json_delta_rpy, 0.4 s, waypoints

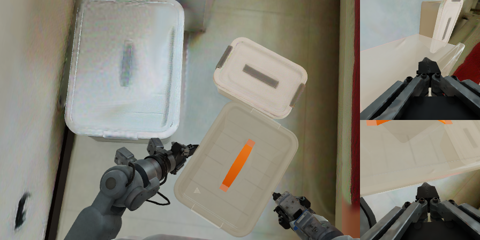R 232 -222 286, 48 37 -80, 77 -62 17, 0. L 338 -2 284, 50 -57 -66, 70 -19 69, 0. Camera 121 21 1425, 24 3 -97, 12 -99 0

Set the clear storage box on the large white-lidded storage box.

{"right": {"position": {"x": 70.3, "y": 0.7, "z": 91.1}, "rotation": {"roll": 0.7, "pitch": -2.2, "yaw": 6.8}}, "left": {"position": {"x": 35.3, "y": -10.4, "z": 90.5}, "rotation": {"roll": -2.4, "pitch": -0.5, "yaw": 5.5}}}
